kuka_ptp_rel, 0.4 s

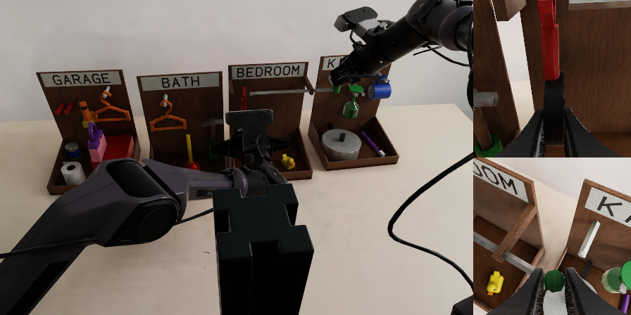R joints -15 116 -101 33 51 -54, 531 -278 216, 55 34 -76, 53 -85 0, 16. L joints -56 149 -110 -77 -58 55, 507 -72 108, 99 6 -16, 6 -100 -1, 12. Camera -132 -8 579, 76 -5 -65, -7 -100 0

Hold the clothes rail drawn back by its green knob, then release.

R: PTP_REL {A1 0.09, A2 0.10, A3 -0.40, A4 -0.18, A5 0.20, A6 0.31}
R: GRIP(0.4)
L: GRIP(0.0)
